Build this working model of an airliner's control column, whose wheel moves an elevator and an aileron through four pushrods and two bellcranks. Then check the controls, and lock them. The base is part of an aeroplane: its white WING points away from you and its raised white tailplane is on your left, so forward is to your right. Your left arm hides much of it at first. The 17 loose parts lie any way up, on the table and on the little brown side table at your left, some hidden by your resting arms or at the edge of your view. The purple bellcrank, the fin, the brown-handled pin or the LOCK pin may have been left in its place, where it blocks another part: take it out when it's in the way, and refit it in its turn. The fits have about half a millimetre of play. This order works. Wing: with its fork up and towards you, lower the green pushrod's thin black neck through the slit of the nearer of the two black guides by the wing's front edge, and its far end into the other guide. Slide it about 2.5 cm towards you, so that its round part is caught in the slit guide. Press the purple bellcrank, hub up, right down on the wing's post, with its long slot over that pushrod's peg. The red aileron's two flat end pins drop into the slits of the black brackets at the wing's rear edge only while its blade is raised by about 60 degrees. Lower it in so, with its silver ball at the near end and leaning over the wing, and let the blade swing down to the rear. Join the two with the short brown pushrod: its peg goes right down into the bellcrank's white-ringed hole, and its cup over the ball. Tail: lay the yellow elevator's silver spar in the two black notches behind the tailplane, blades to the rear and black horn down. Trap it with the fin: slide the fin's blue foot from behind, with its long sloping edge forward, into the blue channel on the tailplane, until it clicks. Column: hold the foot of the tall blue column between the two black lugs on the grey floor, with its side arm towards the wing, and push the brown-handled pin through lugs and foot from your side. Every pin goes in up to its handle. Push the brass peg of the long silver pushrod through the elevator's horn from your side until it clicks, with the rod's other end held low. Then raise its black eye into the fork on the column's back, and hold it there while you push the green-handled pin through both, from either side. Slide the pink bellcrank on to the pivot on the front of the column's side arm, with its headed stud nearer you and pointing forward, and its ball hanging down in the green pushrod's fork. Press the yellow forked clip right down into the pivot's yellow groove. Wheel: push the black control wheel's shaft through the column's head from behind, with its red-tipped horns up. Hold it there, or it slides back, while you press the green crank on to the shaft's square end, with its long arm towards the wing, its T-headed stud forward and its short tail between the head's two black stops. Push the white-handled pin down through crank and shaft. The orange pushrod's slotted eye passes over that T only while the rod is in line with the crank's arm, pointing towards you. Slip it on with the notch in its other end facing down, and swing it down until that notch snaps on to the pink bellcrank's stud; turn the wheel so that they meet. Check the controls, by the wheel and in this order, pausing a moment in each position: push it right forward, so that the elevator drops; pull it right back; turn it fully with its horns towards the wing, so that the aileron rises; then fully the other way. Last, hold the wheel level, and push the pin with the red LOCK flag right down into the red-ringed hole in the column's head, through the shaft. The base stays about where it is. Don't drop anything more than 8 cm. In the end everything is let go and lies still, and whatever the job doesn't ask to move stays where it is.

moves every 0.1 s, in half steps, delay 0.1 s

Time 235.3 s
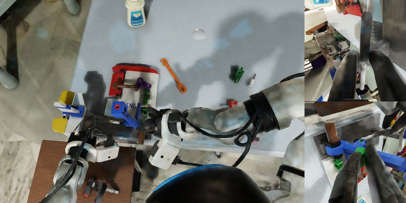C568 R493638285431571516431429514011e564585284 L460651301508548587484587453011e439609221

L502500501498502493490
hold
L498500499
L498500499499498497490
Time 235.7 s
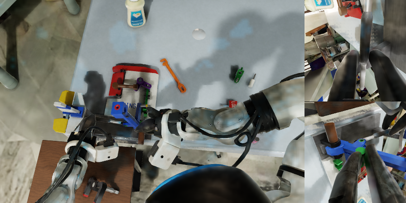C568 R493638285431571516431429514011e564585284 L460651301511548587486587453011e439608220

L497500501
L497500501
L497500501499498497490
L496500499
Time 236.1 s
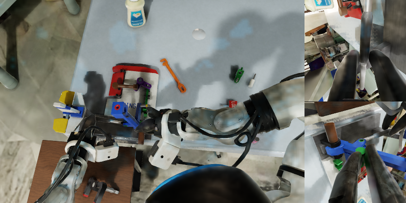C568 R493638285431571516431429514011e564585284 L460651301511549587487587453011e439608220

L497498497499502497490
L496498499
hold
L500500500
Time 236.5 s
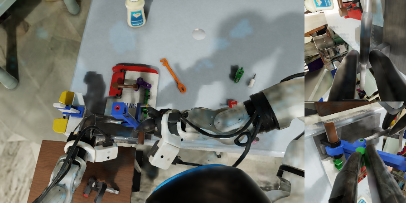C568 R493638285431571516431429514011e564585284 L461651301513549586488587452011e438608220

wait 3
L498498499499500496490
L498496499501500492490
L498494499500500487490
L496494499500498487490
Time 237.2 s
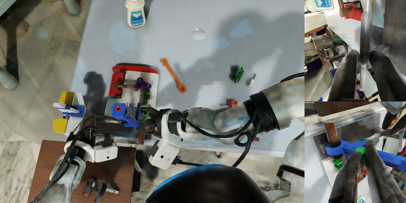C568 R493638285431571516431429514011e564585284 L461650301514549586491587452011e438608220

L496494501499498491490
L496496501
L493496502
L493496502
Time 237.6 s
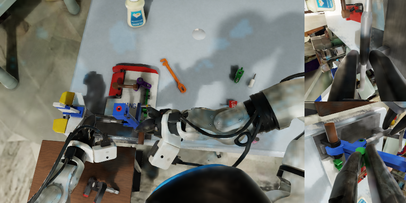C568 R493638285431571516431429514011e564585284 L461650301517549586495587452011e438607219

L493496502
L493498502
L493498502
L495498503
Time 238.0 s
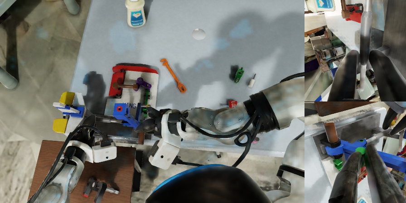C568 R493638285431571516431429514011e564585284 L461650301517549586496587451011e438607219

L500500500
L504502499500500500490
L504500499
L504500499501500498490
L504500499499500496490
L504500499498500493490
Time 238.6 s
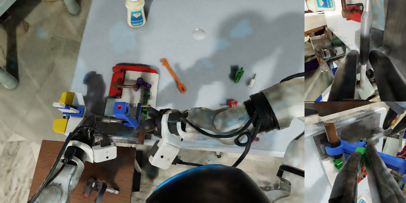C568 R493638285431571516431429514011e564585284 L461650301517549586496587451011e438607219

L504500499499500491490
L504500499499500491490
L503500499498500493490
L503500497498500493490
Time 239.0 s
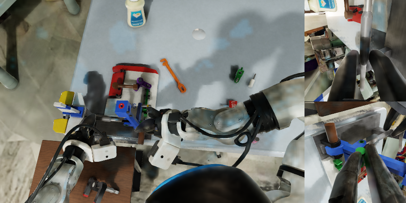C568 R493638285431571516431429514011e564585284 L462649301519548586499587451011e438607219

L501502496
L501504498
L501504498
L503504499
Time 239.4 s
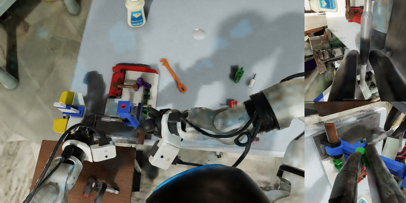C568 R493638285431571516431429514011e564585284 L462649301520548586501587451011e438606219

L503504499
L501504498
L503504499
L503504499
L503504499
L503504499
L503504499
L503502499
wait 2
